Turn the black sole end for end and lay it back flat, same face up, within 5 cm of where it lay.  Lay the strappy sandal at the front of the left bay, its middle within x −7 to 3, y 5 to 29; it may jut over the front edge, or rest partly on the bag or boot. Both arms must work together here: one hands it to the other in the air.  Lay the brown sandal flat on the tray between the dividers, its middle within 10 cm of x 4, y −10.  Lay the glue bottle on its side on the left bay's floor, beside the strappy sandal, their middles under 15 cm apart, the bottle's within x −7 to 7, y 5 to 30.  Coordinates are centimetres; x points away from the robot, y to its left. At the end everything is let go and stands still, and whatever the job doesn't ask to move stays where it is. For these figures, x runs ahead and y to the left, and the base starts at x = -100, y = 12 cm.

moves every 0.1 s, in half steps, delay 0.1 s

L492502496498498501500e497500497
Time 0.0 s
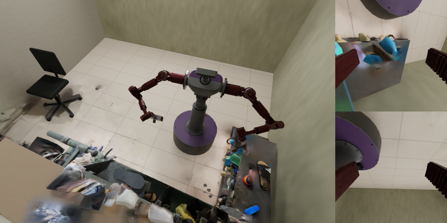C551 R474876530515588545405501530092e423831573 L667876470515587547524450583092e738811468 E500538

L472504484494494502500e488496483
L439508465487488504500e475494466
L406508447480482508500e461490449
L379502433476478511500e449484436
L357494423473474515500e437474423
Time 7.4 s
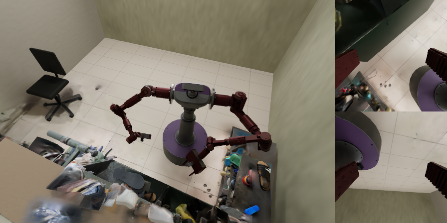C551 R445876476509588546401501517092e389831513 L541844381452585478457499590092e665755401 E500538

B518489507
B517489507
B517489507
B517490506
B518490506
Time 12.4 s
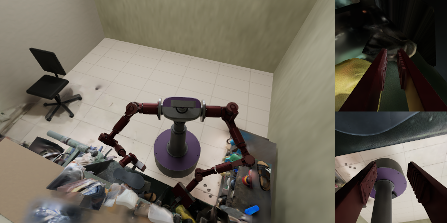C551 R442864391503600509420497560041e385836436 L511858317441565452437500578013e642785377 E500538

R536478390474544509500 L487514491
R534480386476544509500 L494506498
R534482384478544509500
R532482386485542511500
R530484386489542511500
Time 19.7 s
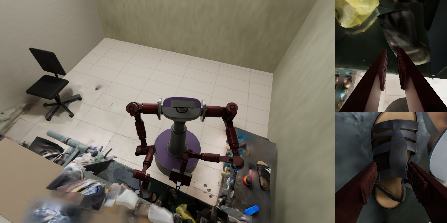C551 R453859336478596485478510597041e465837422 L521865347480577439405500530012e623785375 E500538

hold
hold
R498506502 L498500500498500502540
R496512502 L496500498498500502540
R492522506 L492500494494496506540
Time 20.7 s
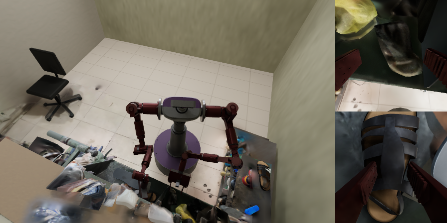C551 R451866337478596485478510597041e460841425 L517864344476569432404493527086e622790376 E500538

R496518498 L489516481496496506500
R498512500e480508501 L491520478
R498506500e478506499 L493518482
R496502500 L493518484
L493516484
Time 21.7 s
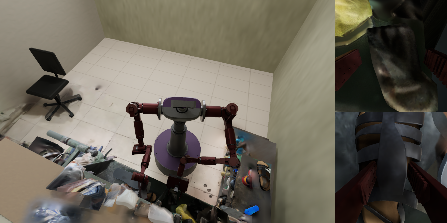C551 R450870337478596485478510597041e457842425 L514870336476567430403490524086e619794377 E500538

hold
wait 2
R500502500500498500460 L500502500500500500460
R500502502500498500460 L500502500500500500460
R500502502500500500472 L500502500500500500472
R500502500500500500474 L502504500500500500473
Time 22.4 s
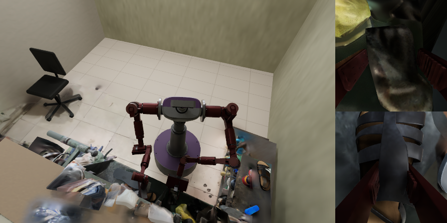C551 R450870337478596485477510597027e457842425 L513870336475566430404490524066e619794378 E500538

R502500500500500500474 L502504500500500500473
R502498500500500500474
R504484504 L502496504
R508474508 L504488506
R509460518e494498492 L511470521498500500490
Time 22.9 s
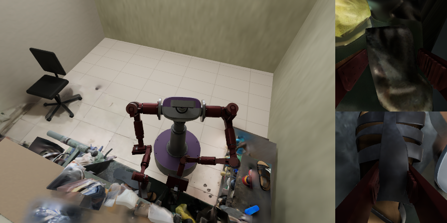C551 R450868338478597486477509597026e457842425 L514870337475567430404490524066e619794377 E500538

R507450528500498500490e494498494 L516456537496498502490
R494450542498494500490 L515438559494496502490
R483454553498494500490 L516428579492496502490
R463466560500494502490 L497428588492496504490
R449476563500492502490 L479434591494496504490
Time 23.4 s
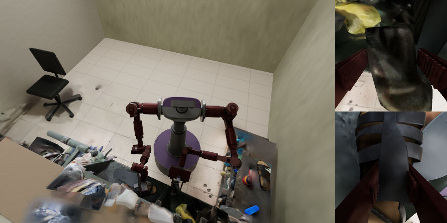C551 R449855348479596484473510596026e455843426 L519857351477564426403491522066e619792377 E500538

R437488561500492500490e478526535 L446448583
R431494559500492500490e482524539 L421462570500504504490
R431500557500494498490 L400486545504508504490e417518520
R429502555500494498490 L391506521506510500490e421520524
R434504547500494500490 L393528489506508498490
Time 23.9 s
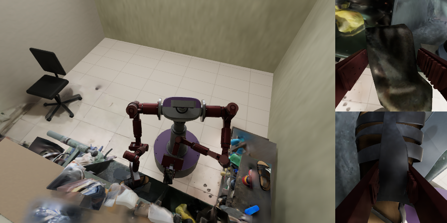C551 R433853363480596482465510593026e448849433 L501847368475563426403488523066e601793380 E500538

R444506541502494500490e489512527 L400542465506508498490
R461504528e509506518 L419554444504506498490
R477502517 L435562431504504498490
R488502509 L455562436
R498502502 L469560445502500498490
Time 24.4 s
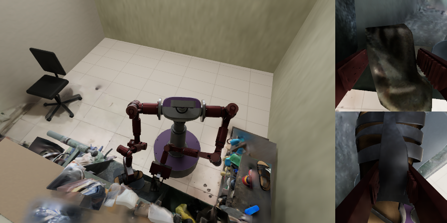C551 R422853371481597482462509592026e445852438 L479860355472566431405490529066e588796385 E500538

Re534496502 L482548465
Re542494502 L491536482
L496526494e501526510
L498518498e505526510
L500510500
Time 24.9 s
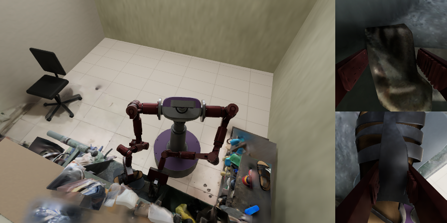C551 R422853371481597482462509592026e449851439 L475870349472567431405490529066e585800388 E500538

Re536494500 L500506500
Re532494500
hold
hold
hold
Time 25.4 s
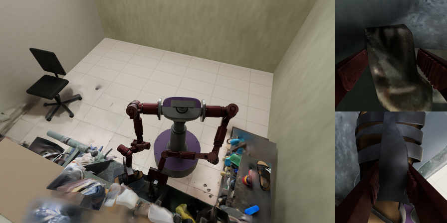C551 R422853370481596482462509592026e452851438 L475870349472566431405490529066e585802389 E500538

hold
hold
hold
hold
hold
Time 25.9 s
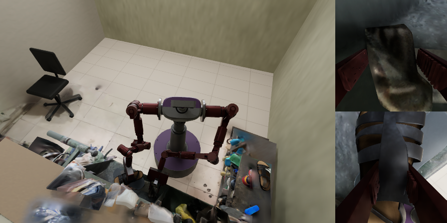C551 R422853370481597482461509592026e452851438 L475870349472566431405490529066e585802389 E500538

L500502500500502500527
L500502500500502500527
L502498502500500500516
L500492502
Re520496501 L502480510500504498500
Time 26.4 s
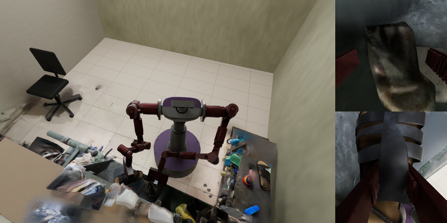C551 R422853370481597482461509592026e453850438 L475871349472567431405490529092e586801389 E500538

Re522494501 L505468516502506498500
R514500501 L509454528506516494500e531484480
R522500503500498500490 L512446537508526490500e541474474
R542500504 L514446547511538485500
R558500503500496500490 L517448553513546483500
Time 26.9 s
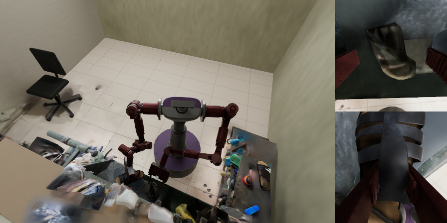C551 R425853371481596482461509592026e457850439 L477861357466572440410495544092e591797385 E500538

R572500504 L519452555513546483500
R578502506500496500490 L519454555513548481500
R582502506 L517458555513550481500
R582500504500496500490 L517460555513548483500
R572500504e519498511 L514472549513544485500
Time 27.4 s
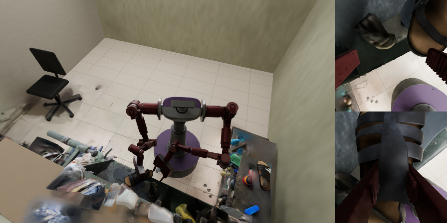C551 R445853372482596481459510591026e466849444 L482850373459585467439501579092e601783378 E500538

R562500505500496502490e508502508 L510482542511540487500
R542500502 L503496530508528492500
R528498501 L499506518506518496500
R512498499 L496510506504510498500
L494512500
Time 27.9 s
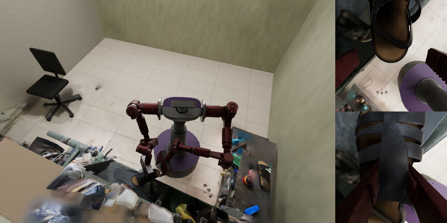C551 R457854373481596481457509590026e469849446 L484848381460591485464499593092e604778376 E500538

L496506498
Re496500496 Le500492498
Re496500496
hold
hold
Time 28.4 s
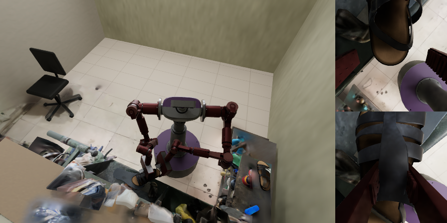C551 R457854373481596481457509590026e469849446 L483849381460591486464499593092e603778376 E500538

hold
hold
L500506498
L498510496
L494520496
L492528494498500500500
